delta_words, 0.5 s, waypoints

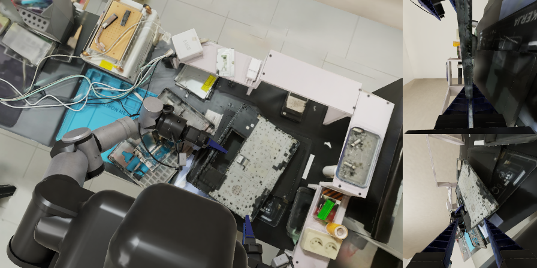R 138 970 -145, 6 49 87, 1 87 -49, 63. L 76 1038 76, 88 13 -46, -16 99 -3, 8. Camera 1123, 0 99 13, 100 0 0

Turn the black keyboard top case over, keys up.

R right 8 down 1 away 15 tipnear 2 ccw 7 tipright 1 open 4 L left 33 up 1 away 10 tipaway 2 tipright 3 close 8
